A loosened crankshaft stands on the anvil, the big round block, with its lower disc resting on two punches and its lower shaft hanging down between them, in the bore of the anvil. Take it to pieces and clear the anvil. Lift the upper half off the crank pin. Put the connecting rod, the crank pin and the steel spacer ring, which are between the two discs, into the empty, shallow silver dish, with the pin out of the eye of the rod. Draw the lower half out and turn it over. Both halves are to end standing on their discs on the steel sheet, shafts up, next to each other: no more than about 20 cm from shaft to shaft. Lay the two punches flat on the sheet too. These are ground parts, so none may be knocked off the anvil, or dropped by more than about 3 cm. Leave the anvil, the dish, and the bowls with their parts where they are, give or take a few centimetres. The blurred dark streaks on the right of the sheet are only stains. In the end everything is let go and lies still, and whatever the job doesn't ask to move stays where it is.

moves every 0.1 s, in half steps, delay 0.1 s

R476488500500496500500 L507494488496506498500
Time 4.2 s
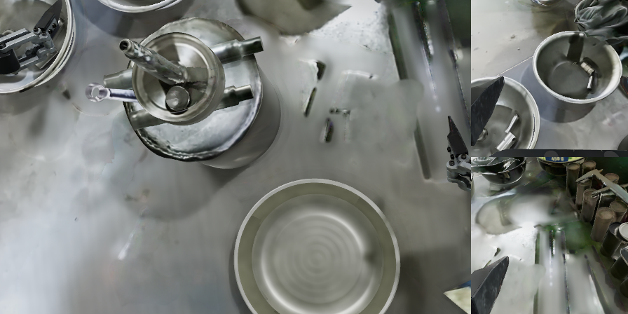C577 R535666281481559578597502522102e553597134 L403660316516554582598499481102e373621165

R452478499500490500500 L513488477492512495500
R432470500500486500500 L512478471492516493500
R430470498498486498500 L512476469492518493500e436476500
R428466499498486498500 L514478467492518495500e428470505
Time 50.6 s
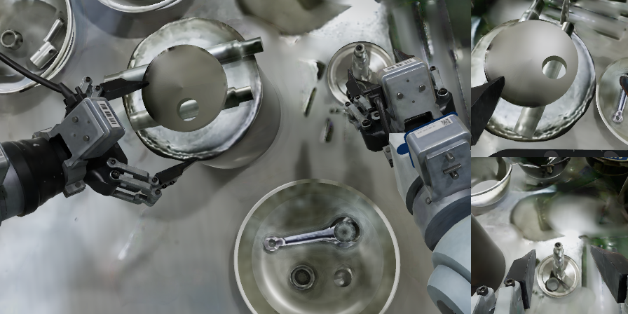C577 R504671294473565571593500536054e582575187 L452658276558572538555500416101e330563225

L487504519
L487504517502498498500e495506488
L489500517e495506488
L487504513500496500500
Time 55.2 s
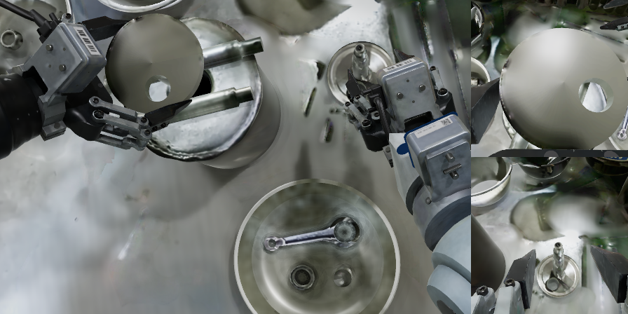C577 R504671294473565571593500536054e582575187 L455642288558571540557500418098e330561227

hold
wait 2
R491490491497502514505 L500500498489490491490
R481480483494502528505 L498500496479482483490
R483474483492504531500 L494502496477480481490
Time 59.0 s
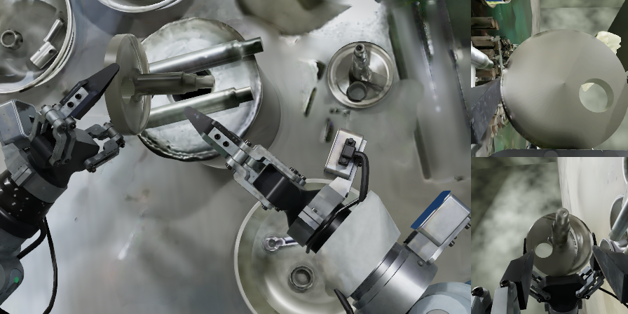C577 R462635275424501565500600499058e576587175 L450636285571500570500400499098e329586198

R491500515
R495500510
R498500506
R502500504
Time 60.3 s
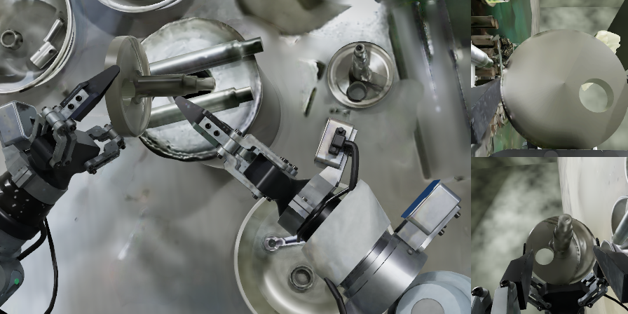C577 R460635277424501565500600499055e575589176 L450636284571499570500400499098e329586198

R478500525502498500484
R485502513502498500495
R489504511
R489504509
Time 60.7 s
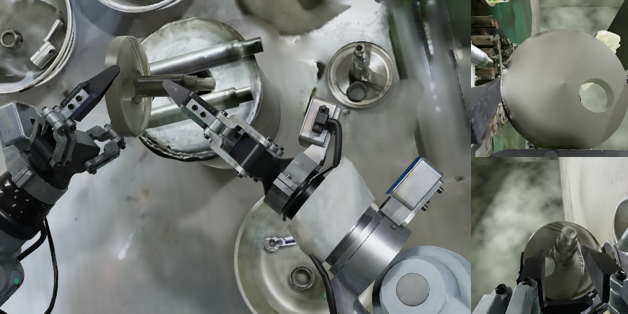C577 R457635282423500564500600500036e572592178 L450636284571499570500400499098e329586198

R487502509
R486504507
R486504507
R486504505
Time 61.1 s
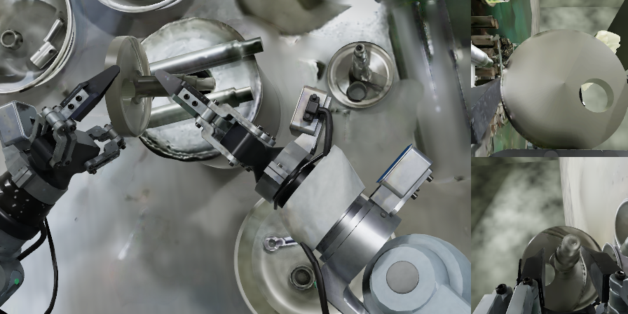C577 R455635284423500564500600500036e570594180 L450636284571499570500400499098e329586198

R488504503
R494504498498498500464
R496506496498498500464
R498506496498500500476
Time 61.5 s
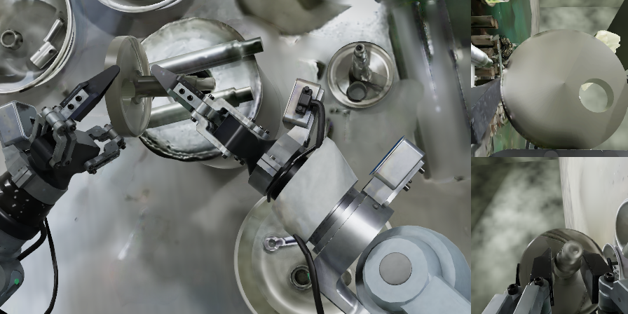C577 R453635286423500564500600500023e569595181 L450636284571499570500400499098e329586198

R498502496498500500479
R498502494500500500479
R498504494500500500479
R498504496
R498502496
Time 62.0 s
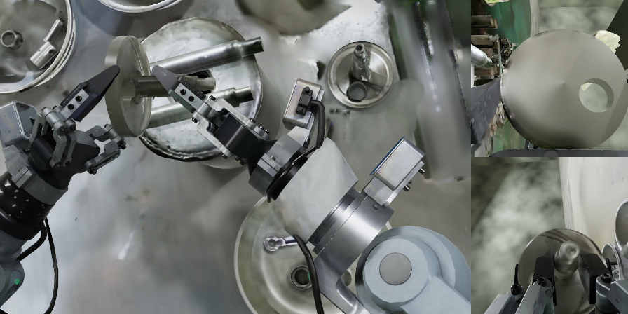C577 R454636286423500564500600500021e569595181 L450636284572499570500400499098e329586198

R498502496
R498502496
R498502496
hold
R498498498 L500500500500500500514
R498496498
R498498498
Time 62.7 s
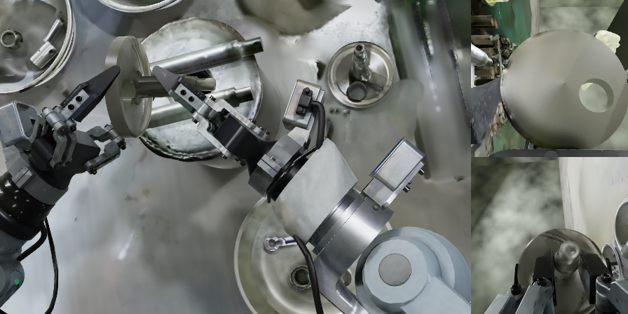C577 R453636285423500564500600500021e569595181 L450636284572499570500400499100e329586198

R500496500
R528496500 L481498483
R554496501 L462498464
R577504507499504488490 L458508467505506512500
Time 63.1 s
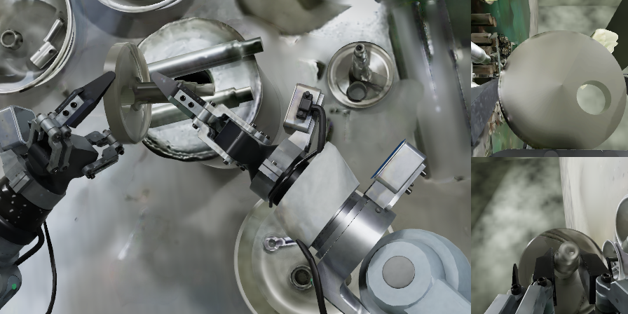C577 R455636283422500562500600500021e570594181 L449636282572499569499400499102e328586197

R500500500500500500490 L500500500500500500500
R500500500500500500490 L500500500500500500500
R500490500 L515494491
R525494512 L490512497
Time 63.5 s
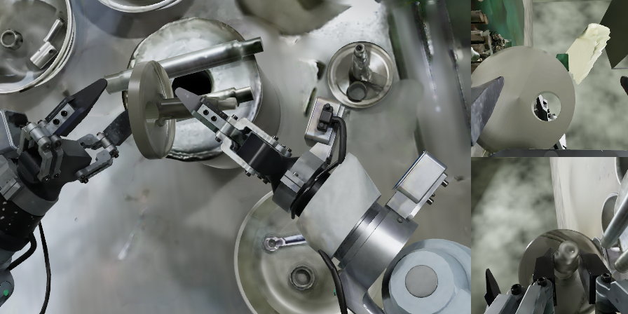C577 R459642281422507562506600496021e573591179 L449631281573495568499400494102e327584197

R503476514 L494518496
R497472510504502506490 L494518496
R497472510504502506490 L494518496
R497470512504500506490 L494514498
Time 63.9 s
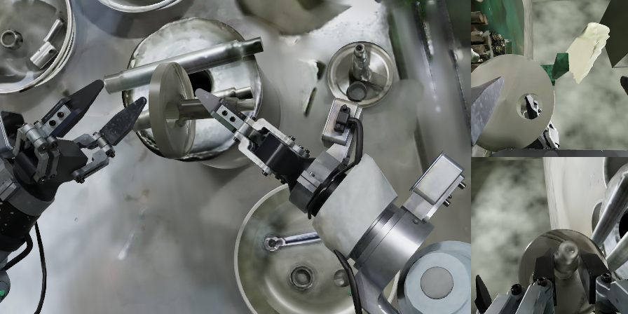C577 R462644281422509562508600495021e574590179 L449632281574495568499400494102e326583197

R497474512504500504490 L496510498
R501482510 L498506498
R500488506 L498504498
R500494504
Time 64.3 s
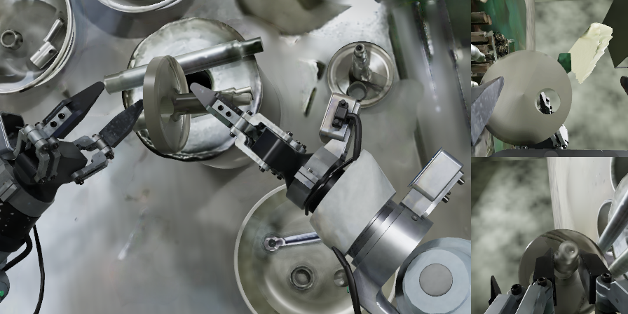C577 R461641282422507563506600496021e574590179 L448633280574497568500400495102e326583197

hold
hold
hold
hold
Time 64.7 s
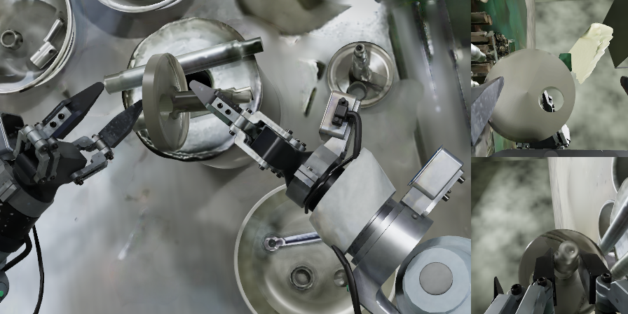C577 R461641283422507563506600497021e575589179 L448633280574497568500400495102e326583196

hold
R526502496499502492490 L485502487502502504500
R552502495501502482490 L470506474504504506500
R570506494500502470490 L476508475509512515500
R572506493500502464490 L491510485513520523500
R567502490502502464490 L494506500518522525500
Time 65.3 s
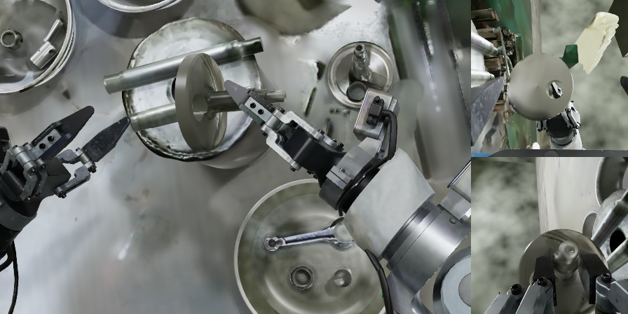C577 R472641282425518564521598497021e580580178 L444635276578500563508401491102e323578195

R567500490502504464490 L492510506518522527500
R567510490500504464490 L495514508518520527500
R567514490500502464490 L497512508518520525500
R566526492500504462490 L500512506518520525500
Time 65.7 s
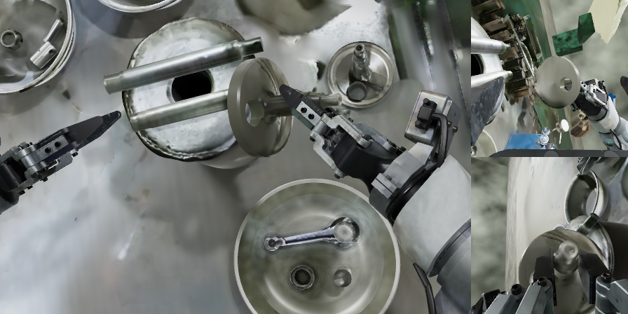C577 R485643281434536565545589496021e586566176 L444638275586509549524406476102e321573198

R564532494500504462490 L499512510518520527500
R556542492498504464490 L501510510518522527500
R554552493498504464490 L501510512518522527500
R546560491498504464490 L501510512518520527460
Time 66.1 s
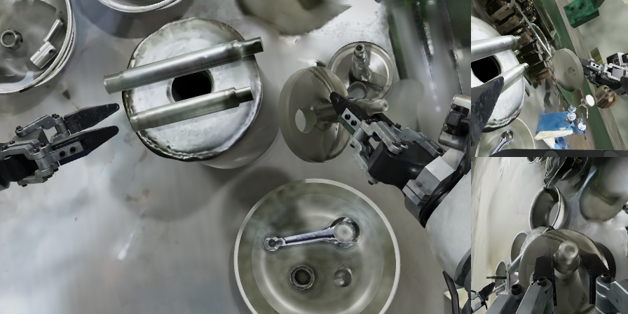C577 R497649280447552567567574495021e588559175 L444642275590522537537416460102e321570201

R539568487498504462490e492528495 L501510510518520525460e503496510
R531570490498504464490e488542495 L503510508518522525460e503498512
R530568492496506464490 L503508512518520525469
R534566496498506462490 L507506512518520525481
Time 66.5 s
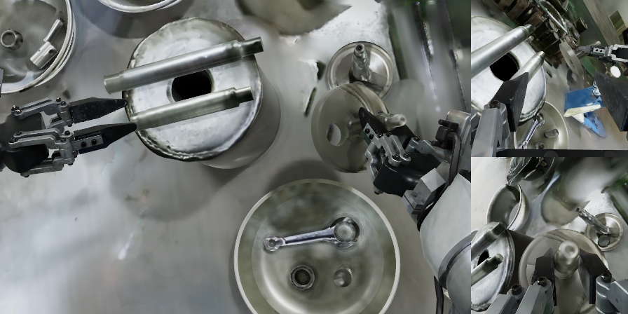C577 R504662278464565567584554492021e587565175 L443646276589536526545430444057e321568204

R534570492496506464490 L509506509518522525490
R533576488494506464490 L512506505518522525500
R535576490496504462490 L510506505518522525500
R536574492496504462490 L512506503517524523500
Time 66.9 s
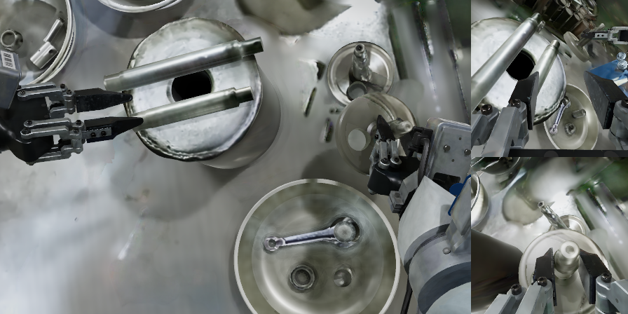C577 R509675278484573566594531489021e582576177 L443650277584551518547447430042e322567209

R535574490494506462490 L512506505517524523500
R537574488494506462490 L512508505518522525500
R537574490496504464490e458562505 L512506505518522525500
R537576490497502478490e468544494 L514506503518524525500
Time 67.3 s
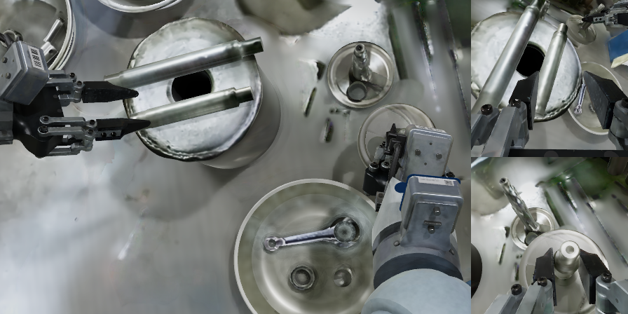C577 R513688277504577564599507486021e575587180 L444653278575565512543465417042e325566215

R537578486497504492490 L512506503518522525500
R542572491500504494490 L514506503517522523500
R534562496500502494490 L514504501515520521500
R524550492500502494490 L512502499511514513500
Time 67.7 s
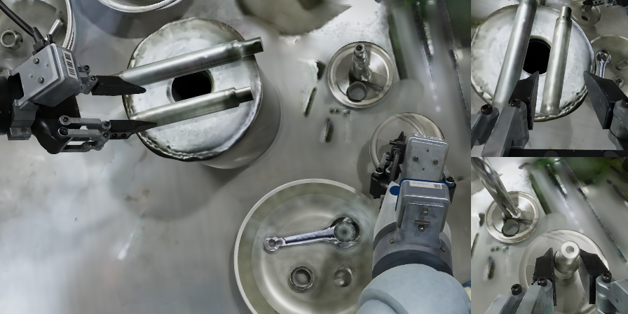C577 R517701277508577563599503485021e570594179 L445656279563577510535483408042e328565221

R519544489500502494490 L512502499509514511500
R517540489 L508506499509514515500e518476537
R517536489 L512500501509512511500e519472539
R517530489500500494490 L508500501507510510500
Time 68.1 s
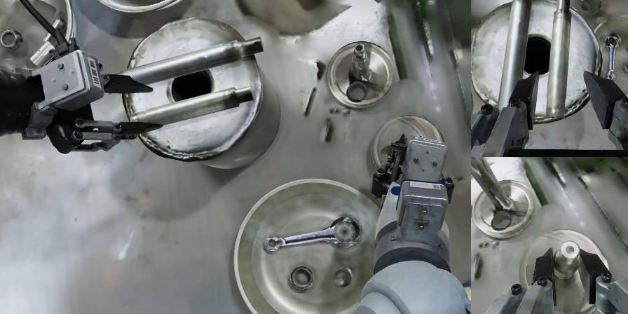C577 R517708277508577563599503484021e567598180 L446657279556582509528492404042e331563227

R515522491 L506500500504506508500
R515514491500500494530 L508502501504506506500
R515510491500500496530 L512508499504506506500e516480525
R515510491498500496525 L512510499504506506500e518476531
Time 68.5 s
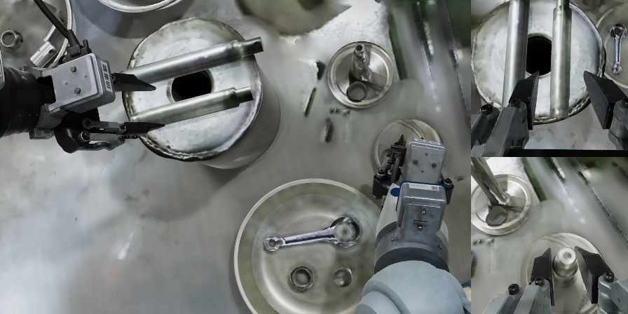C577 R517711277508576564599502485033e566599180 L447658279552585510524497403042e333561231

R517516483496502494508 L508510503504508506500
R519514483498502494500 L506508504504506504500
R517514483 L506502504
R517516483496500494500 L506498502e507490510
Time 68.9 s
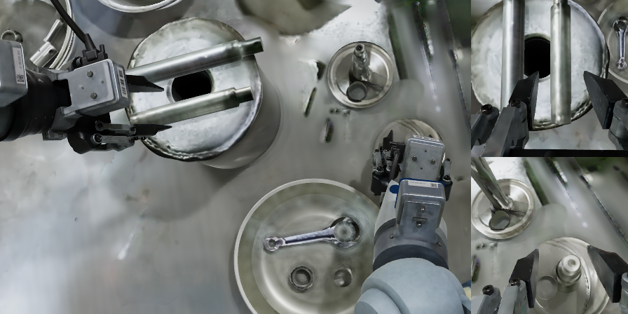C577 R517710278508576565599503485049e566599180 L448661279549586510520500402042e336558235

R517516481496500494500 L506498502e505490510
R513512483 L504498502
R507508488 L504498502
R507506492 L504498500
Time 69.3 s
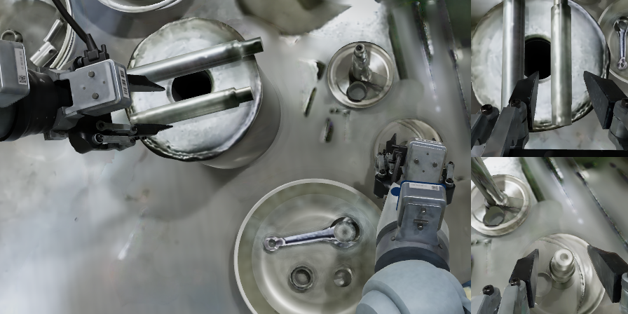C577 R518711277509577564599501485049e566599180 L448661279549586510520500402042e337557236

R506504496
hold
hold
hold
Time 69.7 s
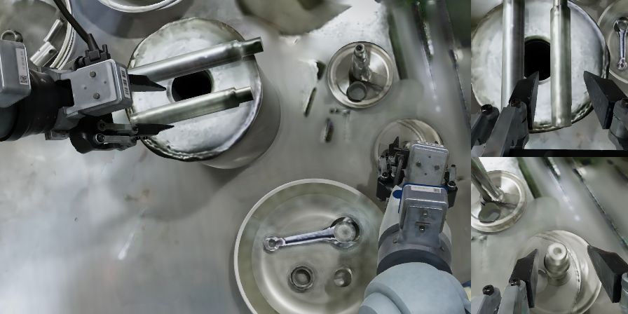C577 R519712276510577563599500485049e566599180 L448661279549586510520500402042e337557236

hold
R500492494 L506510502
R497484488 L512522501
R493476482 L514530501
R489474481 L514534499e523500523
R489468479 L510526501e521492523
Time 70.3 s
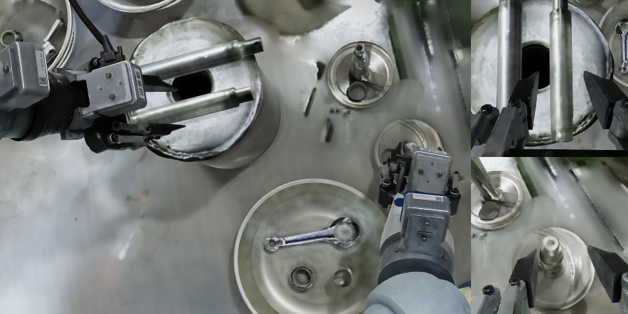C577 R520709273510577563599499484049e568597179 L451664279550586510520500402042e339559238

R489464479 L502522504
R489456481 L500512506
R491452483 L502508502
R489448489 L500506498e509484513
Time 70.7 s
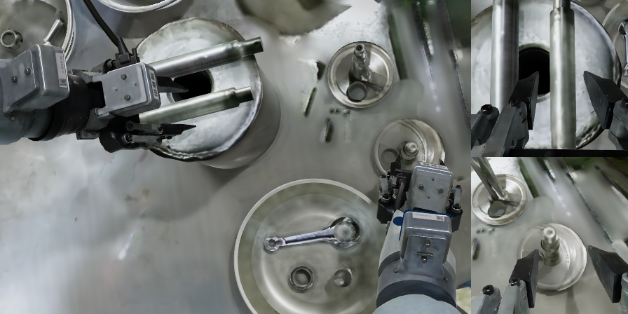C577 R519702269511577563599499485049e572593176 L453667280550586510520500402042e342558241

R492446495 L500504498e509478515
R492444503 L494502502500500502460
R494442506e513480487 L496500502500500502460
R494444506e513482487 L498500502500500500470
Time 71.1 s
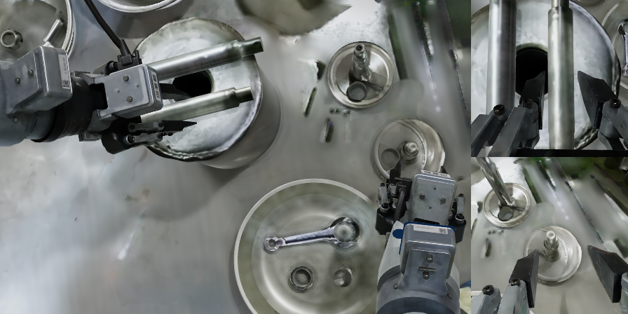C577 R518693266510577563599499485049e576587175 L453668280549586510520500402024e344556243

R496444506 L500500500500500500484
R496448506 L500500500500500500484e509482511
R496452506 L500500500500500500484e509478513
R496458504 L498486500
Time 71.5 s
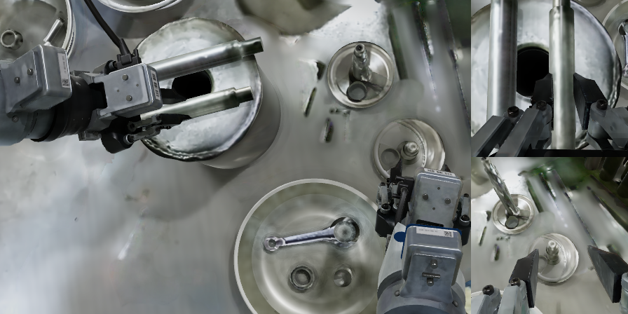C577 R518683266510577563599499485049e578583174 L453668280549586510520500402017e344554243

R496462506 L498472500
R496472506 L502468502
R499480508 L506468504
R498486506 L506474502e505466510
